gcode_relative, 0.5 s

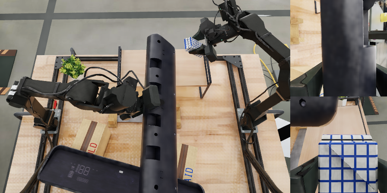R 255 -175 264, -2 82 -57, 100 -1 -6, 54. L -33 -19 336, 21 -80 -56, -3 -58 81, 55. Camera -305 13 1015, 41 0 -91, 0 -100 0

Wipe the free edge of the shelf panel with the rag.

T1 G91 G1 X-1.4 Y-0.5 Z-0.4 A0.2 B0.3 C0.4 S39.7
T2 G91 G1 X0.0 Y0.0 Z0.0 A0.0 B0.0 C0.0 S40.2
